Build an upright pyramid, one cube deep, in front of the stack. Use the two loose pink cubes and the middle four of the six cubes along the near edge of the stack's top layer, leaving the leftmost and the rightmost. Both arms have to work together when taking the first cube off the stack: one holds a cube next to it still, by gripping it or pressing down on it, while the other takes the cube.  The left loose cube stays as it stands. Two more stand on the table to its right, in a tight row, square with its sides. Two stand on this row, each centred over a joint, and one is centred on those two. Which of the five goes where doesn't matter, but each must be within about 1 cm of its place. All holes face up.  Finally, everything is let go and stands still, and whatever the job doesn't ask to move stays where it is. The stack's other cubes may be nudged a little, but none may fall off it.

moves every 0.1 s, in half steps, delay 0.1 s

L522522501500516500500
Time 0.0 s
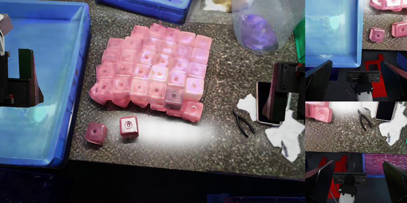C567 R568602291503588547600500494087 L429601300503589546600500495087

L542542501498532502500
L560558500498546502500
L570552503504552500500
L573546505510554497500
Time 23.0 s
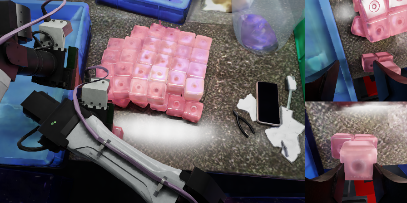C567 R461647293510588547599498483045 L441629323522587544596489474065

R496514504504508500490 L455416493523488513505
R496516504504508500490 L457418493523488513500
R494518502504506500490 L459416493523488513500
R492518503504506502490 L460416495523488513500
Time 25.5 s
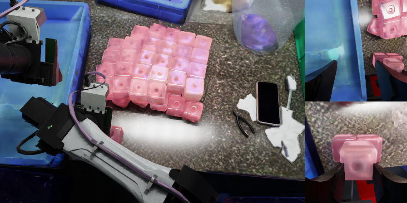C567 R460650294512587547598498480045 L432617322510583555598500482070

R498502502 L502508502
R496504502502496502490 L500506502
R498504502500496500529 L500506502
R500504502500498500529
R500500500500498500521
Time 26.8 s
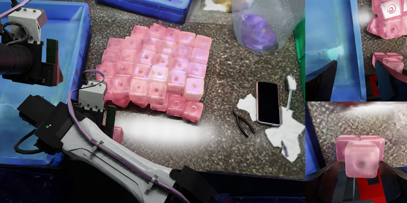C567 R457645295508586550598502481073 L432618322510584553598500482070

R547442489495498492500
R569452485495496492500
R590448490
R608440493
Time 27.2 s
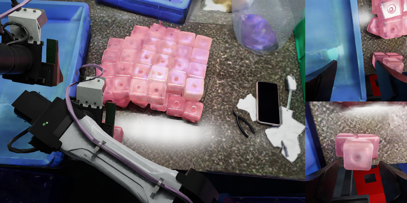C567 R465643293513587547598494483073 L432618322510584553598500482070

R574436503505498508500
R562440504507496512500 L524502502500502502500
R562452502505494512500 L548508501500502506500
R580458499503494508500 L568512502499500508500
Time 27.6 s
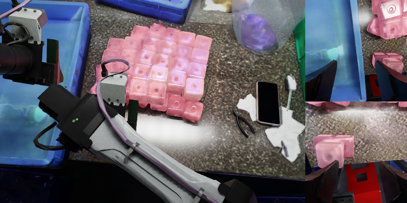C567 R478638292514587548598493484073 L434619322510584553598500481070

R560456502503496510500 L550506501501498508500
R554450502505494514500 L548502503503494508500
R558456496503492514500 L552506505501492510500
R576458493501492512500 L570510503501494512500
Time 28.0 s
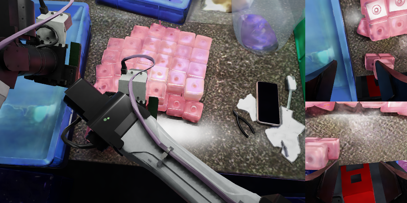C567 R490635293514586548599492485073 L445621322508585552598504479070

R556458496501494512500 L556508502501496510500
R552456497503492514500 L550508505501492510500
R556462494503490512500 L553510507501490512500
R574466491501490512500 L567512508501490514500
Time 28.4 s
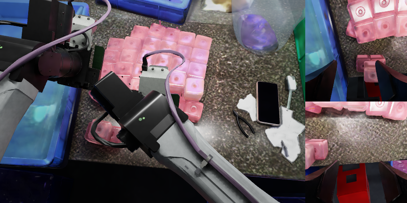C567 R501632293513586549599493486073 L456624321505587550597507478070

R556462496503494512500 L555502508503494510500
R552460497503492514500 L551492511505492510500
R554464494503490512500 L555484512507490510500
R570466491501490512500 L569488509505492514500
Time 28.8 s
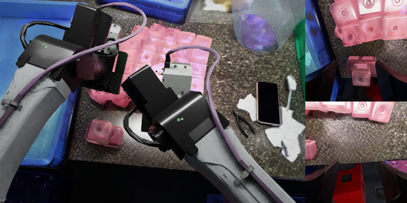C567 R511629293513586549599493486073 L466627322501587548597511477070

R552466493503490512500 L554494498501494512500
R550464493505488512500 L546500495499492512500
R553466490505486512500 L546500495499490514500
R570466491503488512500 L562498498499492516500
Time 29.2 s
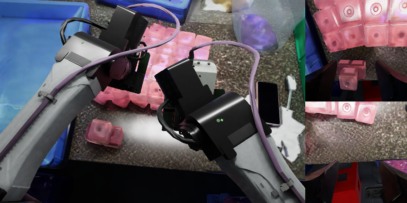C567 R524626293512587548599493488073 L479629323497587549596515478070

R548466495505490512500 L550498493499496514500
R544466493507486512500 L544502491497494514500
R549470491505484510500 L540502491497492516500
R568466492505486510500 L556504496499492518500
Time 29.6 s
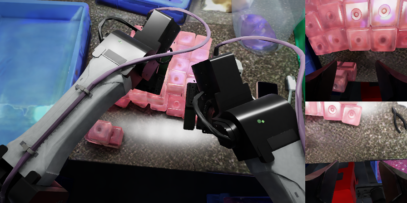C567 R534623293511587548599494489073 L489631323495587549596518477070

R548466493507488510500 L541506489497496516500
R543466489507484510500 L531518488495496518500
R547466489507484512500 L520522495495494520500
R559462488507486512500 L524526500497494520500
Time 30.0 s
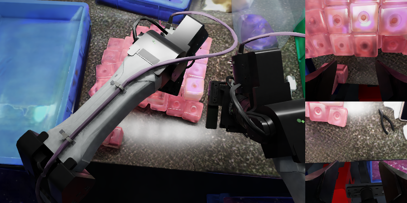C567 R547621293510587548599494490073 L500635324490587548595523478070

R545462489509486509500 L520524497497496518500
R525460490509482509500 L507522489497496518500
R517458491511482509500 L497514492499496516500
R519456491511486509500 L492510499499496516500
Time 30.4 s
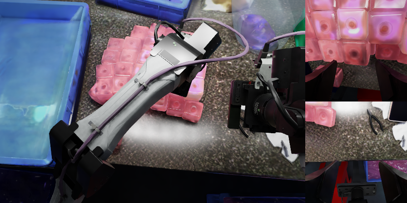C567 R556621293509588547599495491073 L505640325486587547594526478070

R515460491509488509500 L492510499499498514500
R507462491509488509500 L494510496499498514500
R501466492509488509500 L494506494499500512500
R500470494507490510500 L494506494499500512500
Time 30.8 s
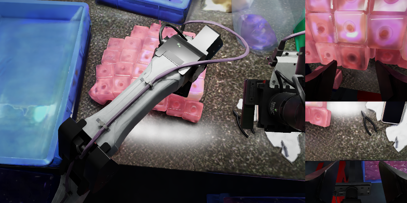C567 R562618293508587549600495493073 L506643326484587546593529479070

R500472494507490510500 L494504496499500512500
R502470496507492510500 L496504496501500512500
R500474496507492510500 L496502496501500512500
R494476498507492510500 L494498494501500512500
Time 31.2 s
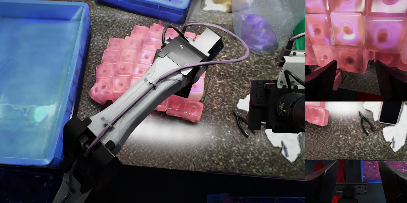C567 R565617292507587549600495494073 L506645326482587546593530479070

R488480499507492510500 L492496495501498510500
R484480499507494510500 L490494495501498510500
R486480499507496512500 L490492495501498510500
R486480499507496510500 L490492495501500510500
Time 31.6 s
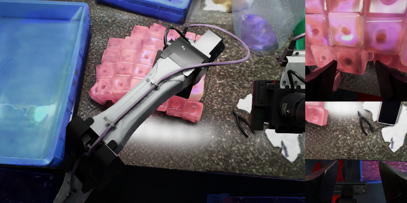C567 R565617292507587549600495495073 L507646327482587546593531479070

R486480499507496510500 L489494493499500508500
R486482499505496508500 L491496493498500506500
R490486499504496506500 L494498494
R494492496
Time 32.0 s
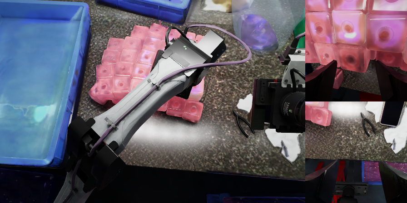C567 R563615292503586551600499497073 L505645326479586546592534479070

R498496496
hold
hold
hold
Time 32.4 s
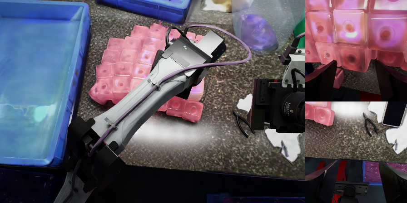C567 R563615292501586551600500498073 L505645326478586546592534479070

hold
hold
hold
hold
hold
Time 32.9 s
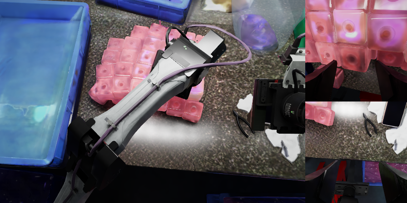C567 R563614292501586552600500498073 L505645326478586546592534479070

hold
hold
hold
hold
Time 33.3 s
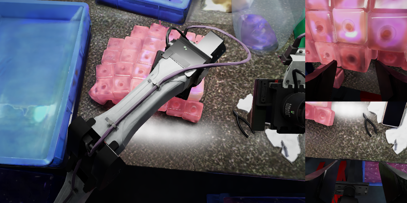C567 R563614292501586552600500498073 L505645326478586545591535479070

L502496502
L496502500
L492508497500502498500
L492512497
L500496504506502494500
L505484512509502489500
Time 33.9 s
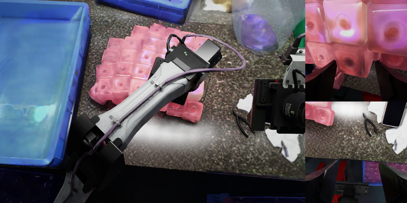C567 R563614292501586552600500498073 L503651324475587542590537478070

L505488510507502491500
L505488510507502491500
L505490510506502494500
L509488507503502488500
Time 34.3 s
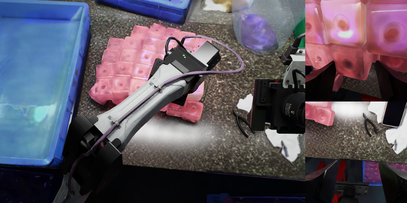C567 R563614292501586552600500498073 L503653324475587543590537478070

L512488505503502480500
L514486505498502464500
L516484503493502450500
L518486503490502445493
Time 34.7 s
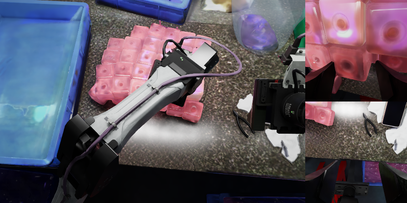C567 R563614292501586552600500498073 L503653323482588543593530479070

L516488505490504447493
L516494505493506460494
L518498505496506472500
L516494507499506482500
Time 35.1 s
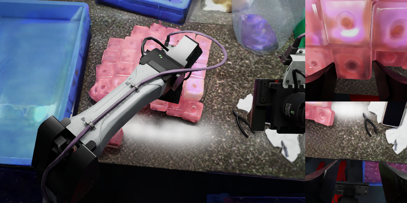C567 R563614292501586552600500498073 L503654323497592539597512480062

L514488507501506486500
L513484509501506486500
L511484509501506488500
L511482509501506488500
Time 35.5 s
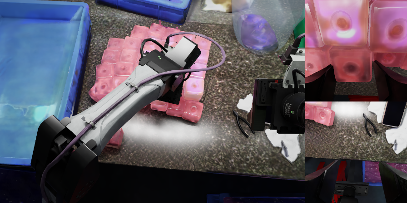C567 R563614292501586552600500498073 L504655323498592539597511479062

L509482509503506488500
L509482509503504490500
L507482508503504492500
L506484506504502494500
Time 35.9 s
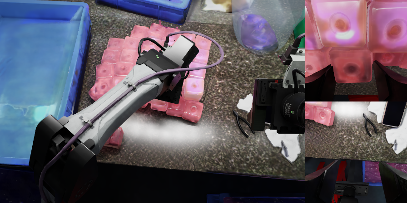C567 R563614292501586552600500498073 L504654323502593538597507477062

L504486506
L502490504
L500494502
hold
